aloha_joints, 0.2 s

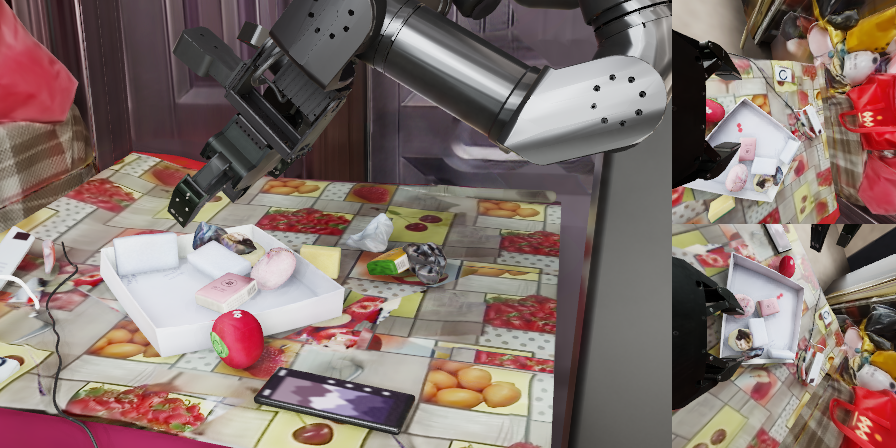R joints -25 -34 56 -114 -55 61 -20, 387 -15 160, 40 42 -81, 76 -65 3, 66. L joints 24 17 6 -139 14 77 -6, 360 259 186, 61 -12 -78, -21 -98 -1, 94. Camera -21 1116 510, 23 -91 -35, -97 -25 1
[0.413, 0.305, 0.101, -2.427, 0.250, 1.335, -0.104, 0.87, -0.438, -0.601, 0.979, -1.997, -0.959, 1.065, -0.349, 0.61]

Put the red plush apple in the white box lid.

[0.420, 0.366, 0.118, -2.427, 0.344, 1.454, -0.065, 0.88, -0.252, -0.738, 0.806, -2.085, -1.051, 0.954, -0.492, 0.62]
